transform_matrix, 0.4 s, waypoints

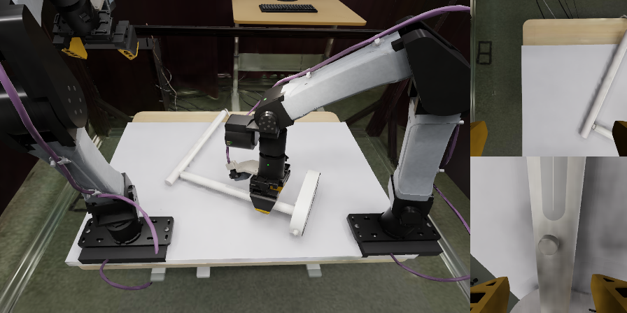R 58 -18 48, -30 -3 -95, 85 -47 -26, 56. L 276 350 315, 47 -1 -88, -1 -100 1, 93. Camera -275 87 541, 70 -4 -71, -3 -100 2
right matrix: 0.436 0.847 -0.303 0.058 0.885 -0.465 -0.029 -0.018 -0.166 -0.255 -0.953 0.048; gripper: 0.056
left matrix: 0.883 -0.010 0.469 0.276 -0.006 -1.000 -0.011 0.350 0.470 0.007 -0.883 0.315; gripper: 0.093

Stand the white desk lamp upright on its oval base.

right matrix: 0.443 0.837 -0.322 0.050 0.875 -0.481 -0.049 -0.025 -0.196 -0.260 -0.946 0.032; gripper: 0.016
